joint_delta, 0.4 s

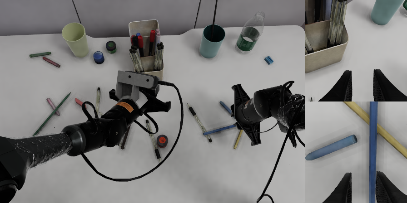R joints 10 93 -42 -2 33 88, 282 -255 64, 16 5 -99, -96 -22 -17, 21. L joints -48 103 -50 -37 -22 11, 350 -12 146, 71 -47 -53, -38 -88 28, 20. Camera 18 0 838, 39 -2 -92, -4 -100 0

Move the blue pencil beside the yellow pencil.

R505507497498512504501 L539502480564706350501
